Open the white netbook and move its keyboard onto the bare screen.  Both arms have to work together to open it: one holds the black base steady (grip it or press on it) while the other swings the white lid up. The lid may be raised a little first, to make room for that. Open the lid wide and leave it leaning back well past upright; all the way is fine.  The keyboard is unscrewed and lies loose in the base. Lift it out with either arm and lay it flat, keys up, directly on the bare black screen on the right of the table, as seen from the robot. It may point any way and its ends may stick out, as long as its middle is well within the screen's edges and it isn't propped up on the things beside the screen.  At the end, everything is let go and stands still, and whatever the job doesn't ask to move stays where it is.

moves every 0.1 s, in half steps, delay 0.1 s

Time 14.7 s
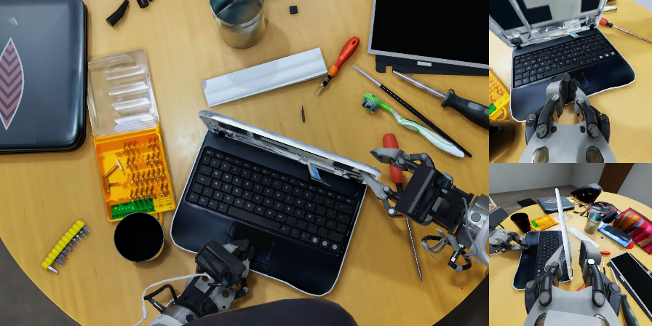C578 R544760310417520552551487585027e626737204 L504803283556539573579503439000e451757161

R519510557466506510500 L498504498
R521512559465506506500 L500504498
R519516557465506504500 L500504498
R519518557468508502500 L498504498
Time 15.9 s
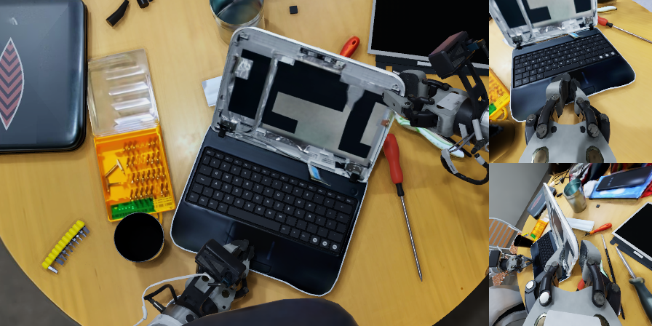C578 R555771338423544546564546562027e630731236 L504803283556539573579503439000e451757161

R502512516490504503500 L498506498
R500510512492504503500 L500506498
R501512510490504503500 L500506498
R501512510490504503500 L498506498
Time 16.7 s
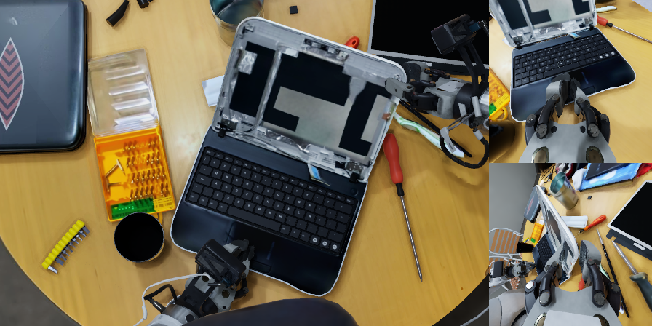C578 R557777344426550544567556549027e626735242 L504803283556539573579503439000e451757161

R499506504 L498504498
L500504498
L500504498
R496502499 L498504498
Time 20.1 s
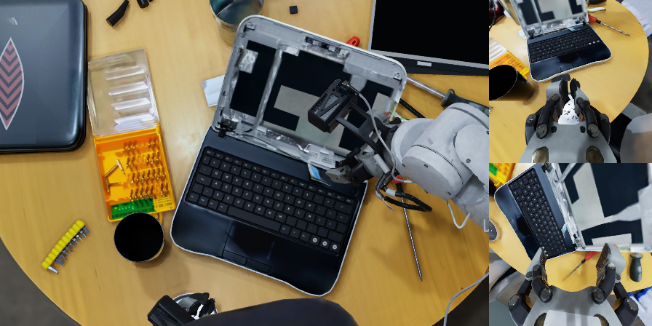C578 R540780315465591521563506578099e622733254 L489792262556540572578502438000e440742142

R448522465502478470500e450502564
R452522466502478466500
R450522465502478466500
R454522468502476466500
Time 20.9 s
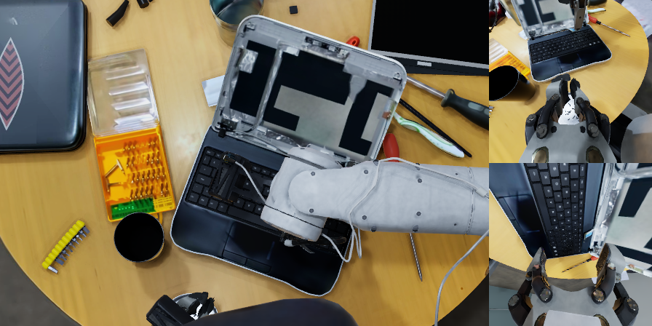C578 R521792300502598517534483592099e597721283 L489792262556539572578502438000e440742142

R490534499501498494500
R490530499
R494530499e482482512
R496526498e484472514
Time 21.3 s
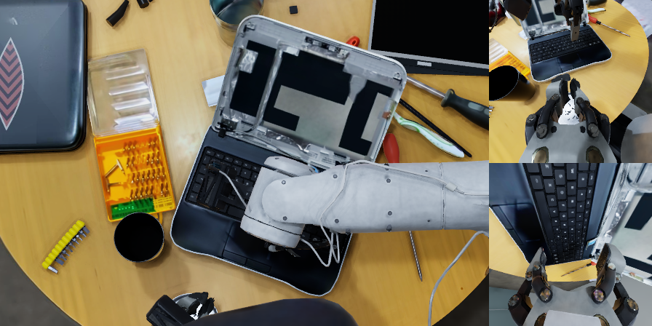C578 R518798300505598518532481593099e591719286 L489792262556539572578502438000e440742142

R501514506
R499512504
R498514502
R498516500e485478510
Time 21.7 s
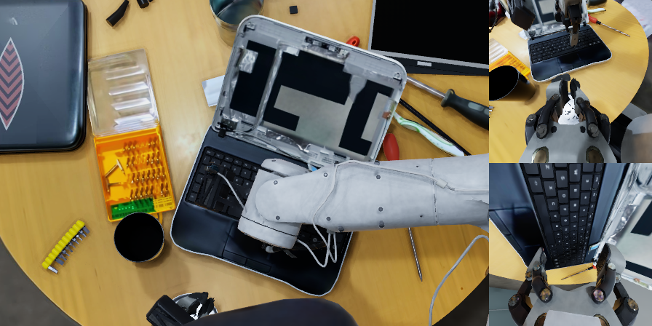C578 R518801301505598519532481593099e588716288 L489792262556539572578502438000e440742142

R498518498e484472512
R501508506
R501502504
hold
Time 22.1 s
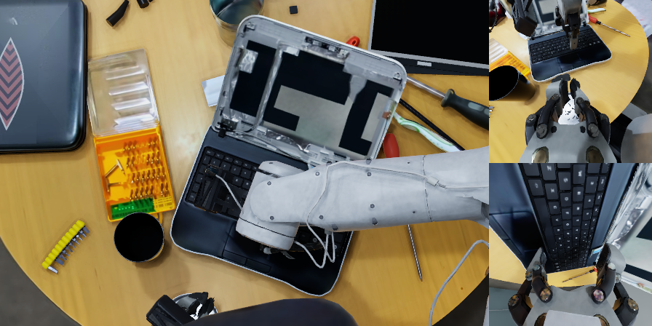C578 R517804300505598518532481593099e586713289 L489792262556539572578502438000e440742142

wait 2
R502504502
R504506502
R504508501
R502512498e493486505
R502512500e491484507
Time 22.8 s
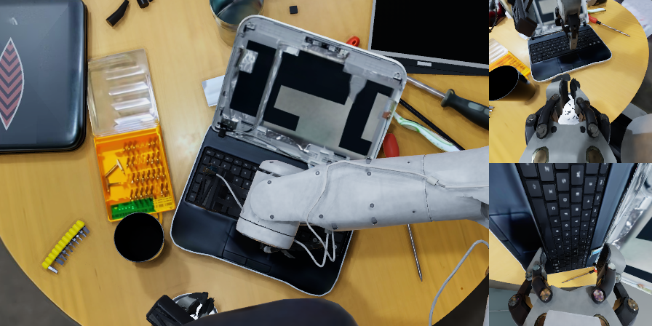C578 R517805300505598518532481593099e586713289 L489792262556539572578502438000e440742142

R501504504
R502504502
R500504500
R500504500
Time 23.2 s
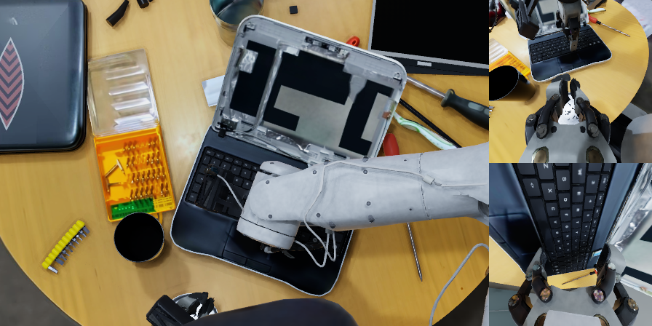C578 R518806301505598518532481593099e584711290 L489792262556539572578502438000e440742142

R500506500e492488503
R500506498e491486505
R502502502
R500500500
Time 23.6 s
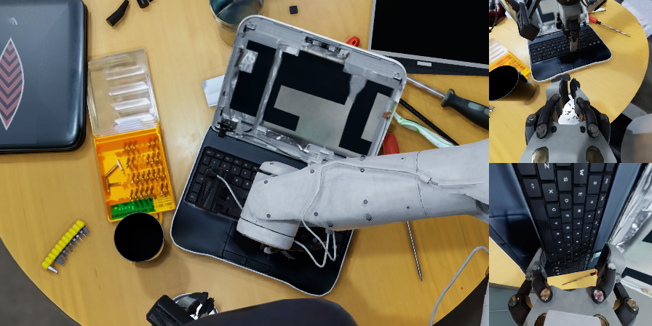C578 R517807300505598518532481593100e583710291 L489792262556539572578502438000e440742142

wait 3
R500502500
R500504500
R501504504
R503504508
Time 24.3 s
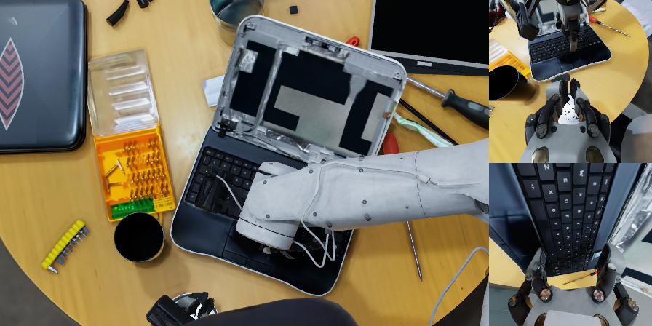C578 R517807301505598518532481593100e583710291 L489792262556539572578502438000e440742142

R505504511
R506504515
R508504519
R509504521e502488502
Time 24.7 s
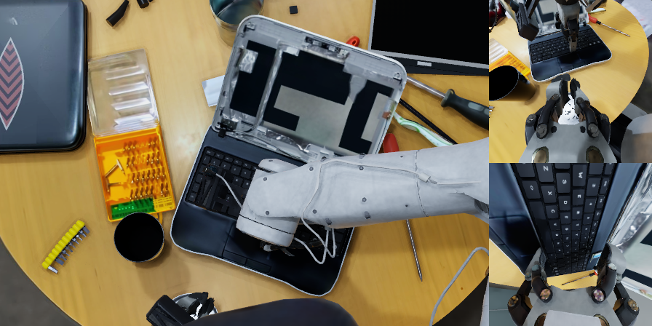C578 R517807302505598518531481593101e583709291 L489792262556539572578502438000e440742142

R508502513e500488502
R503504506490500503500
R500510500479498507500
R500512502477502509500
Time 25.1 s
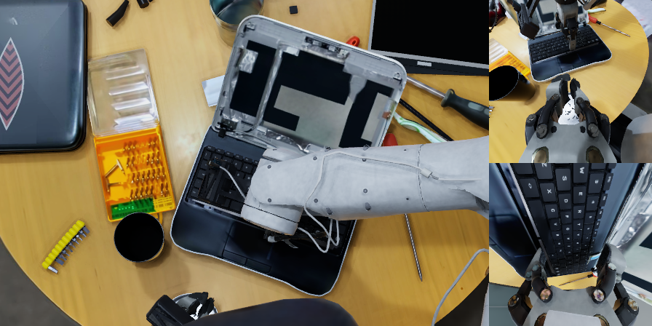C578 R518808303504599513531487594100e584709291 L489792262556539572578502438000e440742142

R498512498475504509500
R498508500485502506500
R501502504
hold
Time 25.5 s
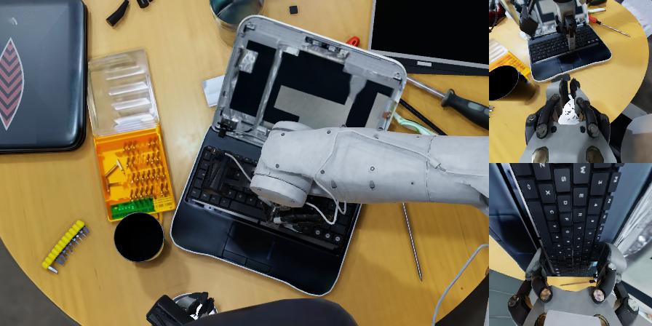C578 R518810303500600500532500595100e586710290 L489792262556539572578502438000e440742142

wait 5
R498502500
R498504500500496502500
hold
R502504500
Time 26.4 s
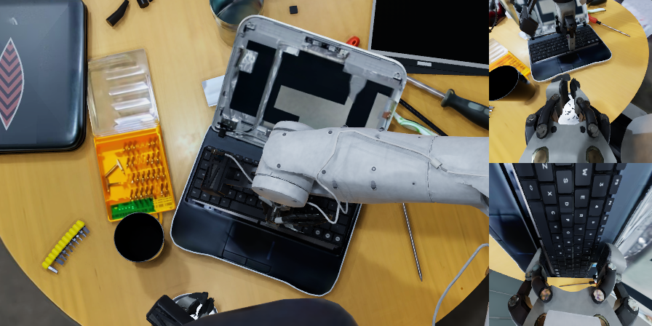C578 R518810303498600500530501595100e586711290 L489792262556539572578502438000e440742142

R502504500
R502504500
R502504500
R502506500
R502506498
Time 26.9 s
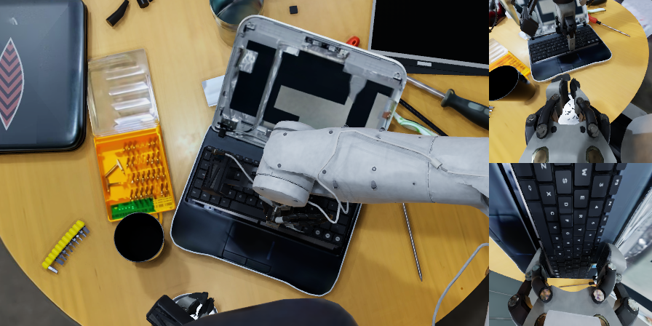C578 R518811303498600500530501595100e586711290 L489792262556539572578502438000e440742142

R500500500
hold
R500498500
R500496498
R500496498
R500496498
R502496500
hold
R502498502500500500477
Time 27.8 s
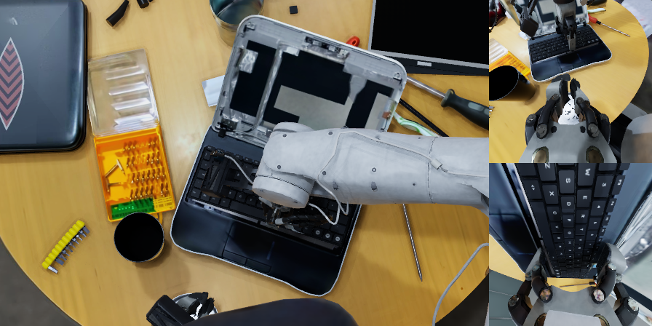C578 R518810303498600500530501595100e586711290 L489792262556539572578502438000e440742142

R502498502500500500477
R502498502500500500484
R502498502500500500484
R500500500500500500484
R500492500
R500484500
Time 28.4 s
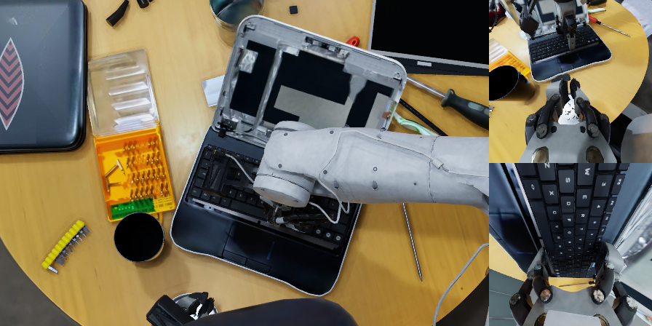C578 R518810303498600500530501595094e587710290 L489792262556539572578502438000e440742142

R500472502
R498466502
R496476501
R496490501
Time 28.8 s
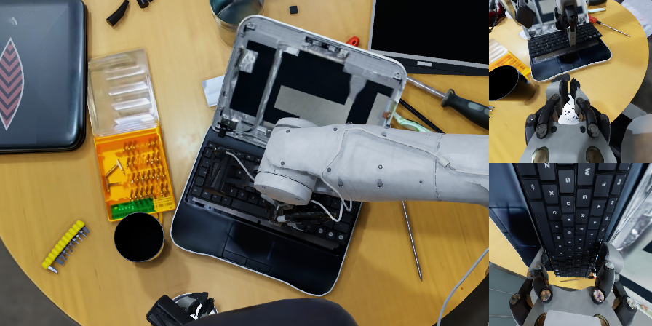C578 R518805303499600499530501595094e588708290 L489792262556539572578502438000e440742142

hold
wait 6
R516470502502502498490
R533440506504504499490
R546416522508506499490
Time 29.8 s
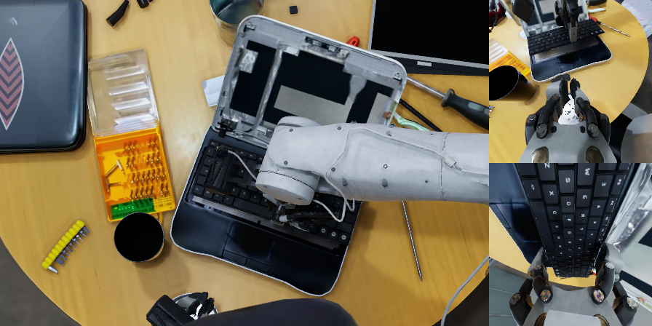C578 R520801303499600500531500595094e590706289 L489792262556539572578502438000e440742142

R555408531508506497490
R557408542508506497490
R558412550508504499490
R563418558510506499490
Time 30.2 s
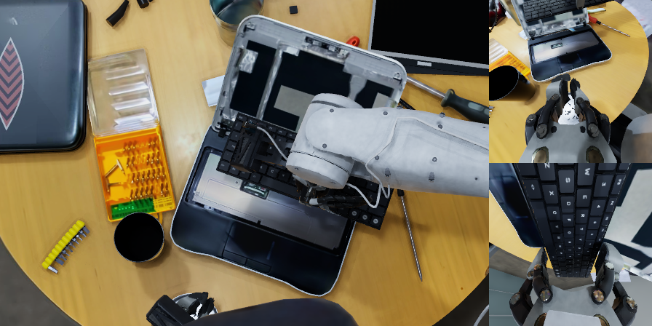C578 R532784309502600505534495594094e601697285 L489792262556539572578502438000e440742142

R565422563510506497490e540450473
R566428567508506497490e532450474
R571432574509508495490
R564448567508508497490
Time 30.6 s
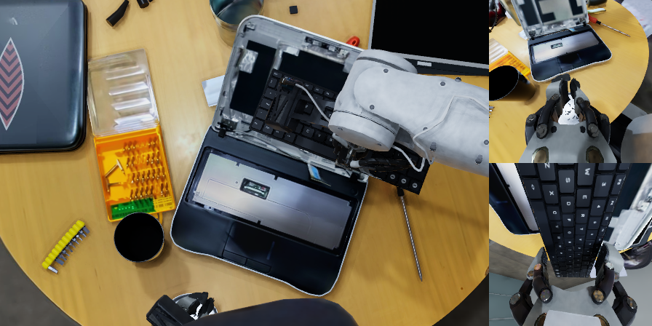C578 R544769321504599510537489592094e608689280 L489792262556539572578502438000e440742142

R552462555506506499490
R548468550506504499490
R532478534e499470492
R532484536504504499490e497466496
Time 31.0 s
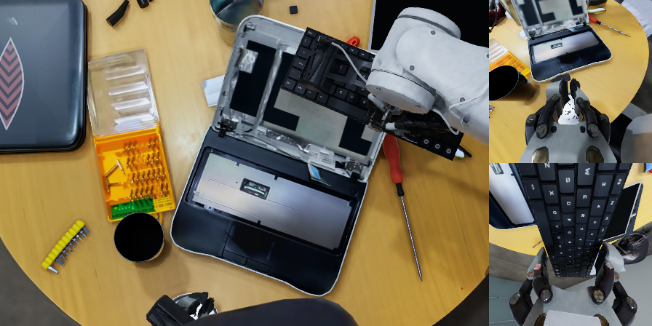C578 R554761332505599514540485591094e612686277 L489792262556539572578502438000e440742142

R542484548505504495490
R549480557504506497490
R531488538
R533498538504502499490
